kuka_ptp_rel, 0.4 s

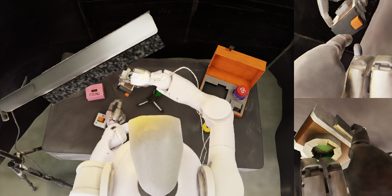R joints 83 -9 -19 56 -125 -31 16, 521 138 130, 32 43 -84, -20 -84 -51, 78, tips -49 -60 200, -48 -154 197, -18 -80 97, 2 -80 89, 20 -86 80. L joints -16 -22 75 115 -47 -43 -10, 418 191 108, 89 -44 6, 29 47 -83, 13, tips -36 90 193, -34 111 193, -16 78 99, 5 79 94, 23 83 83. Camera 9 25 1272, 34 2 -94, 3 -100 -1

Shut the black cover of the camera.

R: PTP_REL {A1 4.37, A2 -7.66, A3 1.43, A4 -3.35, A5 12.23, A6 10.22, A7 22.61}
R: GRIP(65.7)
L: PTP_REL {A1 -1.33, A2 1.33, A3 1.55, A4 2.04, A5 -2.87, A6 0.59, A7 -2.66}
L: GRIP(67.3)
L: SET_thumb({thumb_x -12.0, thumb_y -21.8, thumb_z 5.5})
L: SET_index({index_x -10.9, index_y 31.3, index_z 6.4})
